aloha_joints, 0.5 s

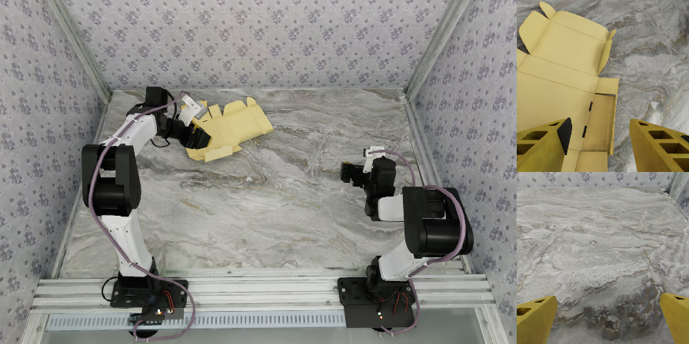R joints -2 89 20 39 1 0, 371 -325 54, 87 -6 -49, -6 -100 2, 93. L joints -4 113 84 -35 43 34, 449 175 116, 30 -68 -67, -77 -59 26, 50. Camera -186 15 942, 52 -1 -86, -1 -100 0
[-0.067, 1.967, 1.471, -0.613, 0.744, 0.586, 0.54, -0.041, 1.555, 0.357, 0.686, 0.018, -0.007, 1.00]

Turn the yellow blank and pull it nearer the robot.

[-0.095, 2.108, 1.650, -0.817, 0.837, 0.721, 0.54, -0.041, 1.555, 0.357, 0.686, 0.018, -0.007, 1.00]
